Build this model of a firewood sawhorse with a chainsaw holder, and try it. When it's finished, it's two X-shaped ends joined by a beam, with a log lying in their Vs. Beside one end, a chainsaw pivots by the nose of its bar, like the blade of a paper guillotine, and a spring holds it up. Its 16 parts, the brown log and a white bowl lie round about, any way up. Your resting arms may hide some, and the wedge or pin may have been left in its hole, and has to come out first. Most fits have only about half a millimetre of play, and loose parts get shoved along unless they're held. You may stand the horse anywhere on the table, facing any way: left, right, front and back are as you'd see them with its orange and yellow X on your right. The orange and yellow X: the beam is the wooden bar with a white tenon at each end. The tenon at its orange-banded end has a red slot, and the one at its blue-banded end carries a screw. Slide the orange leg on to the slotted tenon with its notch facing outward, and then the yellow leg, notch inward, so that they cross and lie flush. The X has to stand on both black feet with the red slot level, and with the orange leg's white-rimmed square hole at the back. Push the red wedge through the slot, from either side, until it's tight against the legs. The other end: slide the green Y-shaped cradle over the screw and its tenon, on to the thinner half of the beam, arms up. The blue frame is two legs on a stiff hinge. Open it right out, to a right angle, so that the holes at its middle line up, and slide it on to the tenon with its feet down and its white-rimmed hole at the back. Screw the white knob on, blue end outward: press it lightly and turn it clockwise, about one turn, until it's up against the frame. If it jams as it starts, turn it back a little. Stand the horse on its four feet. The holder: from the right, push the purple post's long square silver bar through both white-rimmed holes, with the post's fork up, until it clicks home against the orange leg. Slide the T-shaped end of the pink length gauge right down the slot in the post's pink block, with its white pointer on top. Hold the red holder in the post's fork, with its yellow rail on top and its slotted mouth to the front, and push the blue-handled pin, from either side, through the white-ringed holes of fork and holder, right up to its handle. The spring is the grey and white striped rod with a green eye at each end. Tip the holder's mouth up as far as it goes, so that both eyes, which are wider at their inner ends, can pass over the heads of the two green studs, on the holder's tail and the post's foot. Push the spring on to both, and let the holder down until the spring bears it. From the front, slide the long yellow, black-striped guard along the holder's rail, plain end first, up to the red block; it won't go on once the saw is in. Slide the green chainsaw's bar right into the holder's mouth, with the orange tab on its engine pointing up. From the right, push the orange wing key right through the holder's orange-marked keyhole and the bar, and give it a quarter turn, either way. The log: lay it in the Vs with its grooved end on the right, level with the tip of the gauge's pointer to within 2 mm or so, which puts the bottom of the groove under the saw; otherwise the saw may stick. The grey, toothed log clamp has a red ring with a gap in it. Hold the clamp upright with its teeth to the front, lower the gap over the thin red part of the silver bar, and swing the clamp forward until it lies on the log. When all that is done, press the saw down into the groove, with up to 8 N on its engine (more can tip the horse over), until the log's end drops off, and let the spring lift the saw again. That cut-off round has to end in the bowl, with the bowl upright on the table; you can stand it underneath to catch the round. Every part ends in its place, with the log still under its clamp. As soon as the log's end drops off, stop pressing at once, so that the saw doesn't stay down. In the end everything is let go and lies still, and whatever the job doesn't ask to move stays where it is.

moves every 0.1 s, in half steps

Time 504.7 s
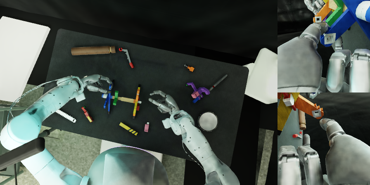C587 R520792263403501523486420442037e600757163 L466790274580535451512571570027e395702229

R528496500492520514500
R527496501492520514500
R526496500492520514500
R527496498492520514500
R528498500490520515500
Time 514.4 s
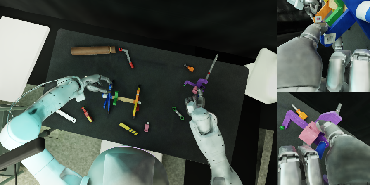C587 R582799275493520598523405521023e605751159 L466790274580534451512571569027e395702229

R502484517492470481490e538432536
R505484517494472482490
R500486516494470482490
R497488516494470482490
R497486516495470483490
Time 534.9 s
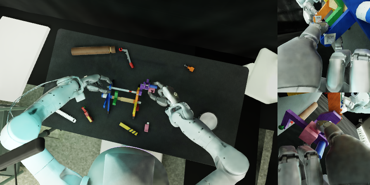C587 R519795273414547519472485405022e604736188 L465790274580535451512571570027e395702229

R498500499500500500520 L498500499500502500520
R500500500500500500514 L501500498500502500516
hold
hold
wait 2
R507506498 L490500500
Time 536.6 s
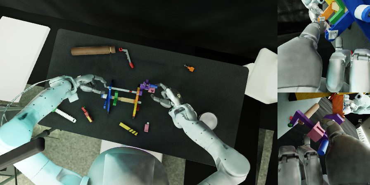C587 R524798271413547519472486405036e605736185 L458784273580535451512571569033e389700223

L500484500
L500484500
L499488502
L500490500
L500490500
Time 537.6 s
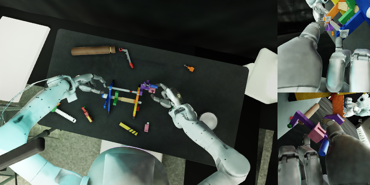C587 R524798271413547519472486405036e605736185 L458779273580535451512571569033e386698221

L499492502
L499492502
L500492500
L500492500
L502492501
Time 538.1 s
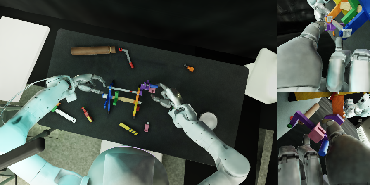C587 R524798271413547519472485405036e605736185 L458777273580535451512571569033e386697220

L502494501
hold
hold
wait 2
L492506494502508510500
L484512487504514521500
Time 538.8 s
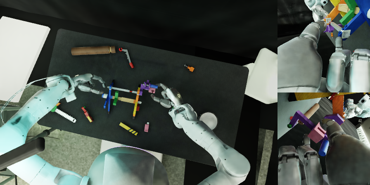C587 R524798271413547519472485405036e605736185 L457777272576540448511571570033e386696220

L483514486506516525500
L484514487506516525500
L484514487504514524500
L483514486504516524500
L483514486504516524500
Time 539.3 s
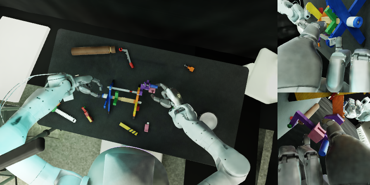C587 R524798271413547519472485405036e605736185 L452781268556558440504570572033e388691221

L484514487504516524500
L483514489504516524500
L484514487506516525500
L483514486506516525500
L483514489504514524500
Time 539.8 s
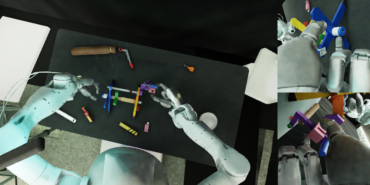C587 R524798271413547519472485405036e605736185 L448785265531571437499567574033e392686222

L484514487504514524500
L483514486504516524500
L484516487506516525500
L484516487506516525500
L483514489505516522500
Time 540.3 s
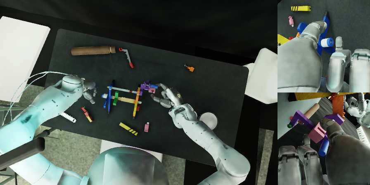C587 R524798271413547519472485405036e605736185 L443789261504578437495563577033e398682225

L482514488504516524500
L483514486504516524500e537480514
L484514487504516524500e539480516
L484514487507516523500
L486516486507516523500
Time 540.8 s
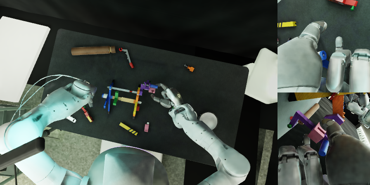C587 R524798271413547519472485405036e605736185 L438793257477578442493558581033e406678229

L486516486505518522500
L486516486505518519500
L486514486506518518500
L487514484506520518500e547486512
L488516483509520515500e550486512
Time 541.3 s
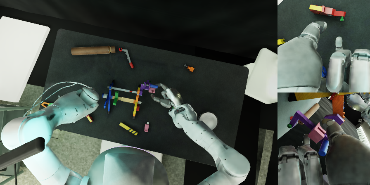C587 R524798271413547519472485405036e605736185 L434797254456575451497553585033e415676232

L488516483508522512500
L489514481508524509500
L492514481509524508500
L493514479509524505500e549490506
L495516478507524501500e556488507
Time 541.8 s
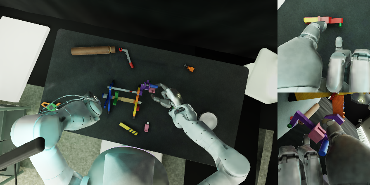C587 R524798271413547519472485405036e605736185 L432802248440575472514545588033e424674233

L496514479508526499500
L496512479508528496500
L500512477508528491500
L503512477507526488500e533498503
L501508486503516493500e540496504
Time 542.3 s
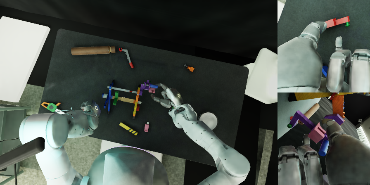C587 R524798271413547519472485405036e605736185 L432805242441580491537537585033e430674234

L502506488503516493500
L503508484504520488500
L501506486503518490500
L503506487505516491500e519506505
L503506487505516491500e519508505
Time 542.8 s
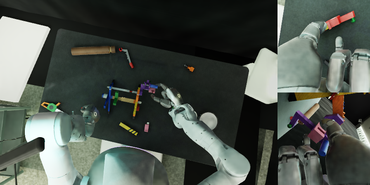C587 R524798271413547519472485405036e605736185 L432806239448585505555529578033e431675235

L503506487502516491500
L502506488502514491500
L502504488503512493500e351520478
L502504491503508493500e395520477
L503504493502508494500
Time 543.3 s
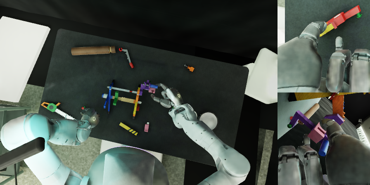C587 R524798271413547519472485405036e605736185 L433808236455588513567523571033e412679232

L503504493502508494500
L501504493502508494500e457512486
L501504493501508496500
L501502493500506497500
L501502493501506496500e455512479
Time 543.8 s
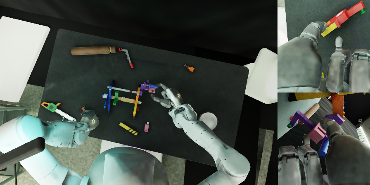C587 R524798271413547519472485405036e605736185 L433809234460590518572519566033e405681230

L502502494502508494500e443518472
L502504494502506494500
L501504493501508496500
L501502493501508496500e460514476
L502502494502508494500e449518467
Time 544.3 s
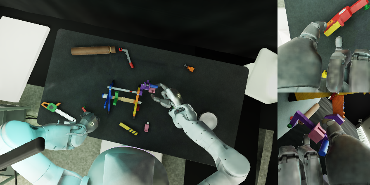C587 R524798271413547519472485405036e605736185 L434809232466591522578514561033e395685224

L502504494502508494500
L501504496500506497500
Le481508485
Le481508485
hold
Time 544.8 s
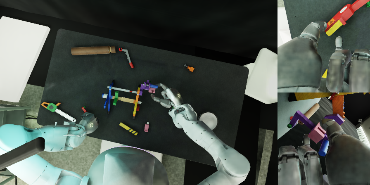C587 R524798271413547519472485405036e605736185 L434810232468592523580513558033e390687221

hold
hold
R511500496504500495500
R522498492510498490500
R519498492509498492500
R519498492508500491500
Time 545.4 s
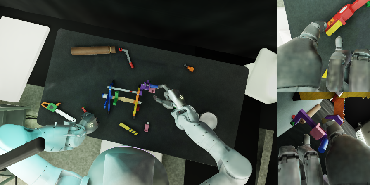C587 R528798269416551521472492404036e607735183 L434810232468592524580513558033e390687221

R523496490510498490500
R519498492508498493500
R519498492508500491500
R523496490512498489500
R519498492509498492500
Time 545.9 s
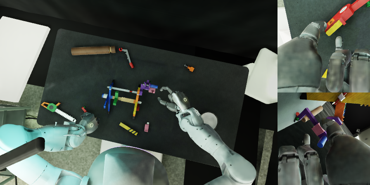C587 R533797267420555524473502404036e609732180 L434810232468592524580513558033e390687221

R519498492506498492500
R523496490510498490500
R518496494509500492500
R516498493508500491500
R523498490510498490500
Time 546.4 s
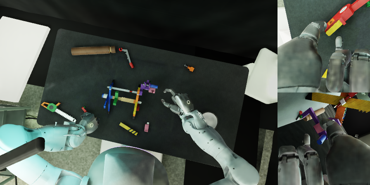C587 R539797265425560528475513404036e611730176 L434810232468592524580513558033e390687221

R519498492509498492500
R519498492508498491500
R523498490510498490500
R519498492509500492500
R518498491508498491500
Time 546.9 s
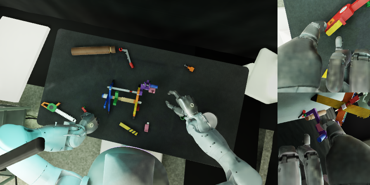C587 R544796262429563532477522405036e612728173 L434810232468592524580513558033e390687221

R523496490509498489500
R519496492508498493500
R519498492509498492500
R522500489510498488500
R518500491508498491500
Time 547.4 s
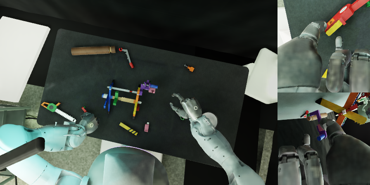C587 R550796260435567536482532407036e614726169 L434810232468592524580513558033e390687221

R517498488509494489500
R519498482511490486500
R516500487509494489500
R510502485507490488500
R508504478511482483500
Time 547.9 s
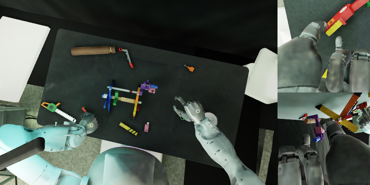C587 R554796255441572536495542409036e615724165 L434810232468592524580513558033e390687221

R504504483507486488500
R498504483503486490500e502504488
R492508478504478485500e502504488
R494508482503484490500
R488506486502486491500
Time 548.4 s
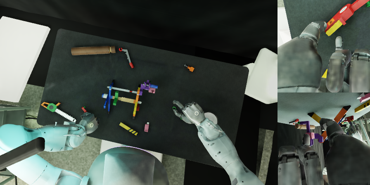C587 R553798250444577530514545412036e615724163 L434810232468592524580513558033e390687221

R484508482499482489500
R487506487499484492500
R484506487501484493500
R480508484499482492500
R484506487498486493500
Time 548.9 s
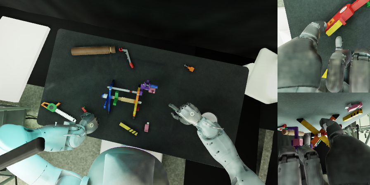C587 R549800246446582521530542415036e615724165 L434810232468592524580513558033e390687221

R483506489498486493500
R480508487498482493500
R483506489499486494500
R483506489498486493500
R480508487496482492500
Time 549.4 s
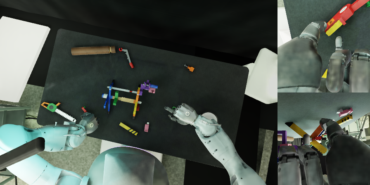C587 R544802243449585511545538419036e615725168 L434810232468592524580513558033e390687221

R483506489499486494500
R484506487499488494500
R481508485496484492500
R483506489498486493500
R483506489499486494500
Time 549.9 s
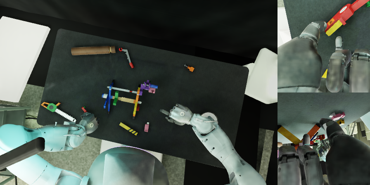C587 R539803240454588504557533425036e614725172 L434810232468592524580513558033e390687221

R480508484498482493500
R483506489498486493500e496490525
R483506489498486493500e494488526
R479506488499482492500
R483506489498486493500
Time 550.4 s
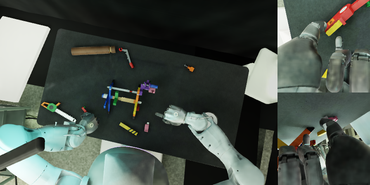C587 R535805236460592495570527434036e612724177 L434810232468592524580513558033e390687221

R484506487498486493500
R481508485498482493500
R483506489499486494500
R483506489498486493500
R480508487496482492500e486486537
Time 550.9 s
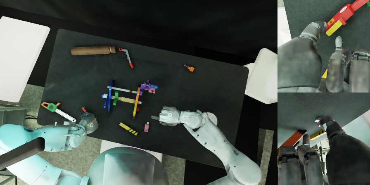C587 R530807232467594488580521444036e610724183 L434810232468592524580513558033e390687221

R486506489499486494500e488482534
R485504490499486494500
R480508487498482493500
R483506489498486493500
R484506487498486493500
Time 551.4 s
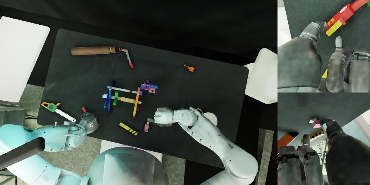C587 R525809229475595482588515455036e606721191 L434810232468592524580513558033e390687221

R483508486498484493500e478484537
R483506489498486493500e477478538
R485504493499488494500
R486506492499488494500
R488506490499488494500
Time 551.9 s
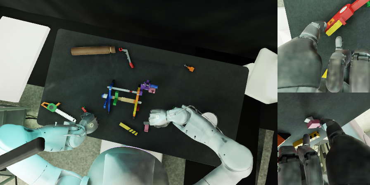C587 R521811226483596478594509466036e601719198 L434810232468592524580513558033e390687221

R489504491499490494500e478482531
R491504492498490496500e475476531
R489502494500490497500
R491504492500492497500
R492504494498492496500
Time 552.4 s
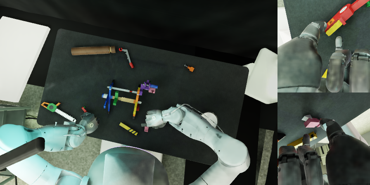C587 R519812224488596476596505474036e597716204 L434810232468592524580513558033e390687221

R494504495498492496500e477482525
R494502495500494497500e474476526
R494500498
R494502498500496497500
R494502495500494497500
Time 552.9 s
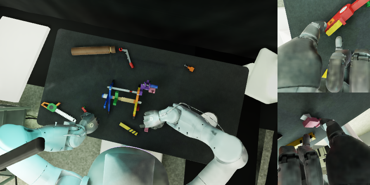C587 R517813223492596475598503478036e592713208 L434810232468592524580513558033e390687221

R494502495498494499500e477484520
R495502496500494497500e472480522
R494502498500494497500
R493502497498494499500
R494502495500494497500
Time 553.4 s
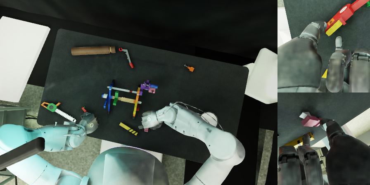C587 R516813222495596473599500484036e588711212 L434810232468592524580513558033e390687221

R494502495e473482517
R495502496500496497500e471480520
hold
hold
hold
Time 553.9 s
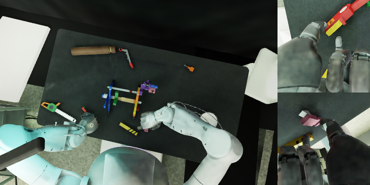C587 R515814221497596473599499486036e584708214 L434810232468592524580513558033e390687221

hold
R500506500 L498506499502500501500
R500512500 L498510499504500501500
R501512498499498502500 L498512499506500502500e480524489
R500510500e481494511 L498510499e476524486
R500508500500498500493e477490512 L498510499500500500493
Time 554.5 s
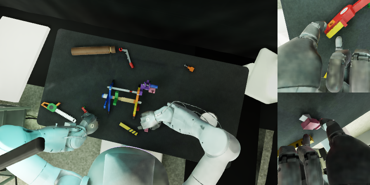C587 R515816221497596472599499487036e581709216 L434812232467591527580512558031e387691220

R499508502501500498493 L500510500500500500493
R500508500 L501508498
R500508500 L498506499e486514489
R500508500e482494509 L499508502e483516486
R498506499e478490511 L500508500
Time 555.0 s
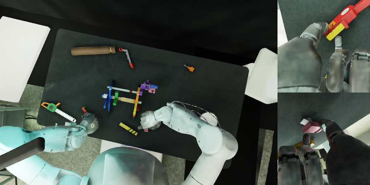C587 R515818221498596473599499486032e579708218 L434814232467591527580512558026e385694219

R499506502 L500506497
R500506500 L500506500
R500506500 L499508502
R500508500 L500508500
R498508499e480496509 L501508498
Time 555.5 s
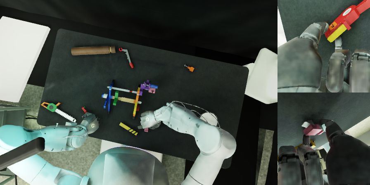C587 R515820221497596473599499486032e577709218 L434816232467591526580512558026e385696219

R500508500e477494510 L500508500e492512494
R499504502 L500504500e491510492
R500502500502500501470 L498502499500500500475
R500500500502500501470 L500500500500500500475
R500500500500500500485 L500500500500500500491
